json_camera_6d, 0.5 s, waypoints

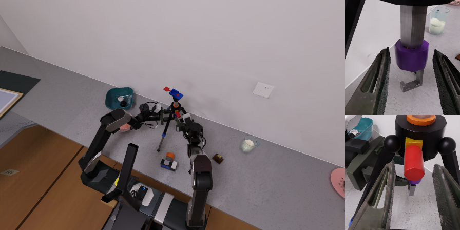R 41 12 1060, -38 -67 63, 92 -31 23, 34. L 3 0 1161, 100 -6 -2, 4 81 -58, 40. Camera 1152, 0 -59 -81
{"right": {"position": [0.041, 0.012, 1.060], "rotation": [-0.046, -0.669, -0.742, 0.922, -0.314, 0.225], "gripper": 0.034}, "left": {"position": [0.003, 0.000, 1.161], "rotation": [-0.051, -0.582, -0.812, 0.042, 0.811, -0.584], "gripper": 0.040}}

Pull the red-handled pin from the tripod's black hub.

{"right": {"position": [0.035, 0.004, 1.071], "rotation": [-0.046, -0.674, -0.737, 0.921, -0.313, 0.230], "gripper": 0.033}, "left": {"position": [0.010, 0.001, 1.164], "rotation": [-0.048, -0.586, -0.809, 0.040, 0.808, -0.587], "gripper": 0.041}}
